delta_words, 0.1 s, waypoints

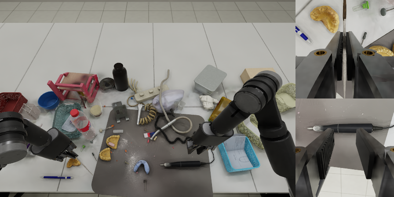R 172 619 191, -11 99 0, 99 11 0, 27. L -301 678 191, 7 100 5, 64 -9 77, 4. Camera 771, 0 82 57, 100 0 0

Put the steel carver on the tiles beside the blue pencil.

R right 64 down 8 away 6 tipright 6 open 3 L left 100 down 30 near 20 tipnear 11 ccw 24 tipleft 6 close 4
